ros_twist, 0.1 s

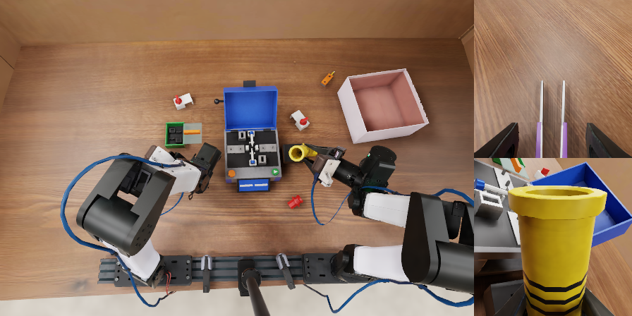R 302 -165 94, 59 77 -24, 72 -37 59, 34. L 290 264 18, 40 76 -50, 88 -47 -1, 48. Camera 63 31 787, 31 -1 -95, -1 -100 0

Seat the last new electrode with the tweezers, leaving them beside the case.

right_twist: {linear: {x: 0.000, y: 0.000, z: 0.000}, angular: {x: 0.00, y: 0.00, z: 0.00}}
right_gripper: {position: 0.022}
left_twist: {linear: {x: -0.006, y: 0.001, z: 0.078}, angular: {x: 0.00, y: 0.03, z: 0.00}}
left_gripper: {position: 0.049}
